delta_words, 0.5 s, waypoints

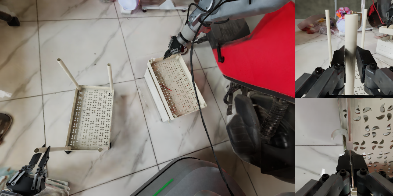R 209 589 441, -35 92 -16, 36 -2 -93, 3. L -225 508 -12, 26 0 97, 97 -1 -26, 14. Camera 772, 18 93 33, 98 -19 0

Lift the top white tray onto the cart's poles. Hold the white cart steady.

R left 144 up 121 near 45 tipnear 13 cw 2 tipright 3 close 3 L right 0 close 14
